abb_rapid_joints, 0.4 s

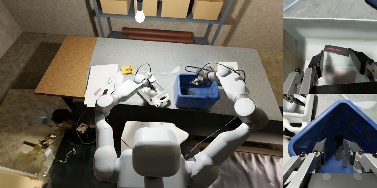R joints 71 51 -133 65 99 -21 -49, 662 -322 241, 39 38 -84, 70 -71 0, 35. L joints -24 -77 73 -50 -88 41 9, 737 -34 51, 38 -37 -85, -69 -73 1, 48. Camera -115 38 1240, 55 2 -84, 3 -100 -1
T_ROB_R: MoveAbsJ [70.9,51.4,-132.9,65.2,98.8,-20.8,-49.1], vmax, fine, tool0;
T_ROB_R: g_MoveTo 35.1;
T_ROB_L: MoveAbsJ [-23.9,-77.3,73.2,-49.9,-88.3,41.1,9.4], vmax, fine, tool0;
T_ROB_L: g_MoveTo 48.5;

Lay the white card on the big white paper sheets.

T_ROB_R: g_MoveTo 35.4;
T_ROB_L: MoveAbsJ [-28.0,-76.4,73.0,-63.3,-126.4,39.0,-35.9], vmax, fine, tool0;
T_ROB_L: g_MoveTo 48.0;
